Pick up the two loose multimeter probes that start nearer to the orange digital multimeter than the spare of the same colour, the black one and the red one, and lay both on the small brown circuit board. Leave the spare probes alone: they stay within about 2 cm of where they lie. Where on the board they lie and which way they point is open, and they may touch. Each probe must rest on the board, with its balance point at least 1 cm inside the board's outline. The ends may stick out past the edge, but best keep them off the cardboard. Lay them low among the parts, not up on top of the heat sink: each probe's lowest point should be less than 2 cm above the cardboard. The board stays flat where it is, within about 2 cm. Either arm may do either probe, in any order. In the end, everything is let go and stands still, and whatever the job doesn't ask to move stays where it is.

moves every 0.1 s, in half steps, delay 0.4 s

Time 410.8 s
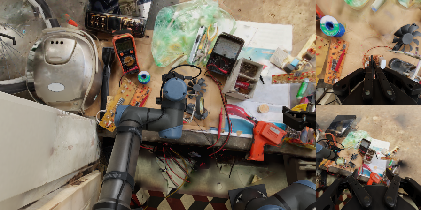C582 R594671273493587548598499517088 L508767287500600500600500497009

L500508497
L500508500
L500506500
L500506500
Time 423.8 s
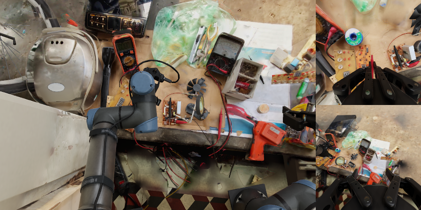C582 R594671273493587548598499517088 L483763291500600500591500459009

L532494491500482500491
L532496491500482500491
L524496494501488501491
L522498496501490501491
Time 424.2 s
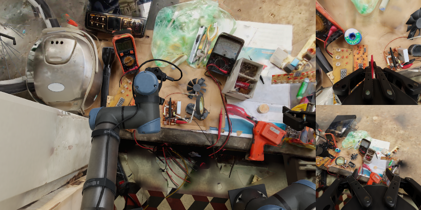C582 R594671273493587548598499517088 L487761290500600500594499466009

L524498494500488500491
L528500493500486500491
L524500494500488500491
L522500496500490500491
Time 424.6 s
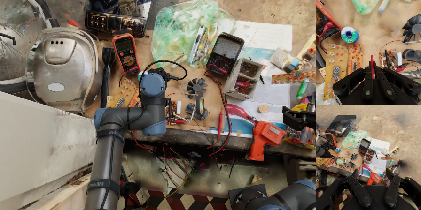C582 R594671273493587548598499517088 L491761289500600500597500474009

L520502496500490500491
L520502496500490500491
L515502498500492500491
L512502495500494500491
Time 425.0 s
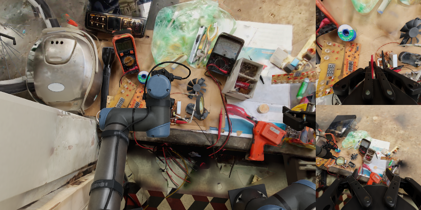C582 R594671273493587548598499517088 L496761288500600499598500482009

L512502495500494500491
L514500496
L513500498500496500491
L510500498500496500491
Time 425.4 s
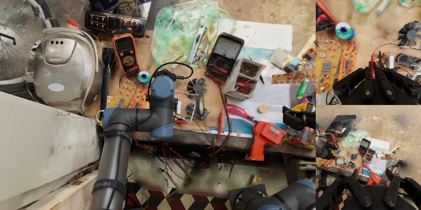C582 R594671273493587548598499517088 L499762287500600499599500488009

L508500499
L508500499500496500491
L508500499
L508500499500496500491
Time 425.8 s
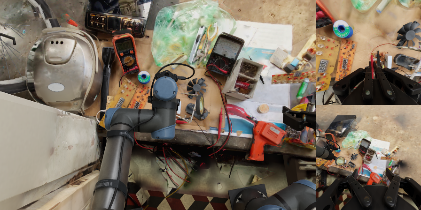C582 R594671273493587548598499517088 L501762287500600499600500491009

L506500500
L506500500
L506500500500498500491
L508500499
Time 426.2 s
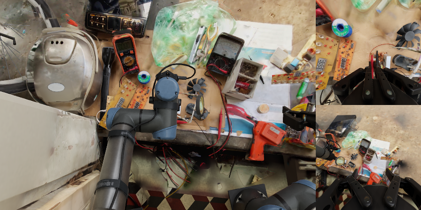C582 R594671273493587548598499517088 L502762286500600499600500493009

L507500498500496500491
L506498500
L506498500
L507500498501498501491
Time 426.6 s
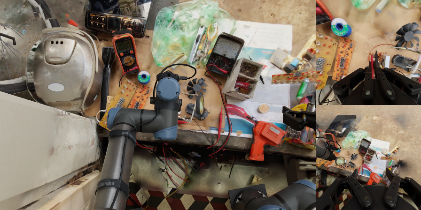C582 R594671273493587548598499517088 L503762286500600499600500494009

L508500499
L506500500
hold
hold
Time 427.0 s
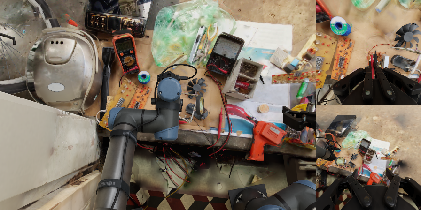C582 R594671273493587548598499517088 L504762286500600499600500496009

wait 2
L500504500
L500510500
L501516499
L503518497
L503516497
L500512497
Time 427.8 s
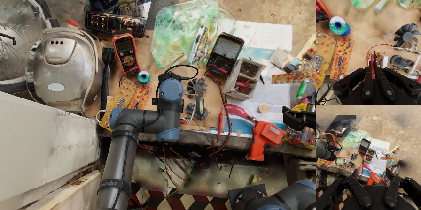C582 R594671273493587548598499517088 L505763286500600500600500496009

L500510497
L500508497
L500510500
L500510497
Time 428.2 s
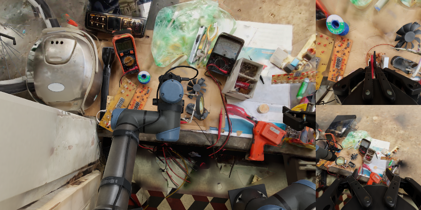C582 R594671273493587548598499517088 L505765286500600500600500496009

L500510497
L500508497
L500508500
L500508500
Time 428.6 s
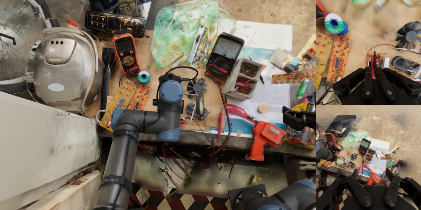C582 R594671273493587548598499517088 L505767286500600500600500496009

L500508497
L500508497
L500506497
L500506500
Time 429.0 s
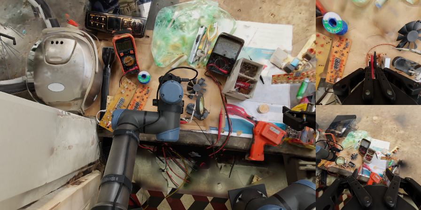C582 R594671273493587548598499517088 L505768286500600500600500496009

L501506499
L501508499
L500506497
L499508499
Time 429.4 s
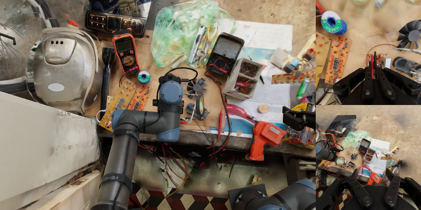C582 R594671273493587548598499517088 L505769285500600500600500496009

L499506499
L500506500
L499502499499500499514
L499502499499500499510
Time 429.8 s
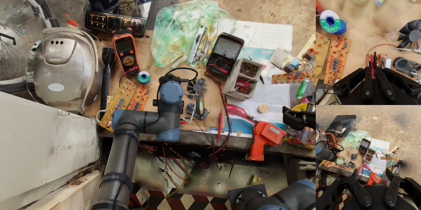C582 R594671273493587548598499517088 L505770285500600500600500496009

L499502499500500500510
hold
hold
hold
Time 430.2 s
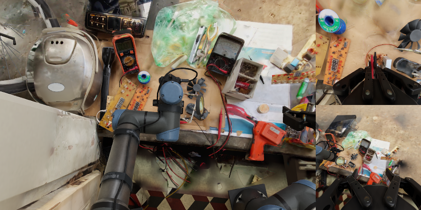C582 R594671273493587548598499517088 L505770285500600499600500496018

hold
hold
hold
hold
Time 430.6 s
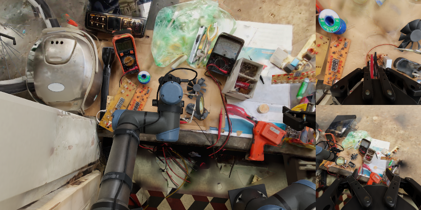C582 R594671273493587548598499517088 L505770285500600500600500496019

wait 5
L500488500
L500476500
L501464501
L500464503
L500464500501500499512
L499464499501500499512
L497462497500500500511
L497464497
L497464497
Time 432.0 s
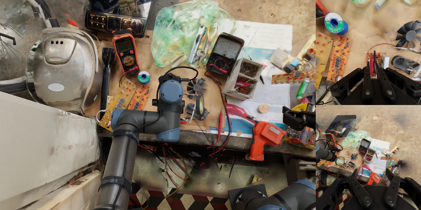C582 R594671273493587548598499517088 L505765285500600500600500496019

L497468497
L494468495501500499534
L490470491501500499534
L489468488501500499533
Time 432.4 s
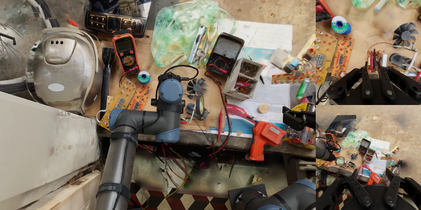C582 R594671273493587548598499517088 L505759284500600499600500496031

L489472485500500500520
L489470485500500500508
L491474486
L488476484500500500522
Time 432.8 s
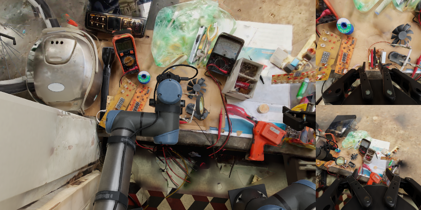C582 R594671273493587548598499517088 L503754283500600500600500496051

L488478481500500500522
L485476478500500500521
L486478482500500500508
L491486489
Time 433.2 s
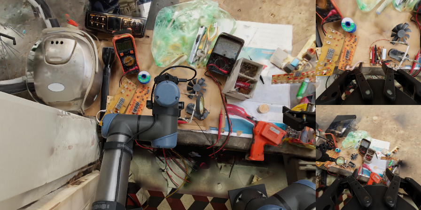C582 R594671273493587548598499517088 L501749280500600500600500496066

L497494497
hold
hold
hold
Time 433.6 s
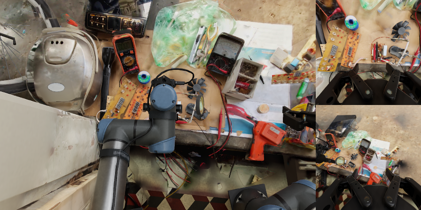C582 R594671273493587548598499517088 L499746277500600499600500496087

hold
hold
hold
hold
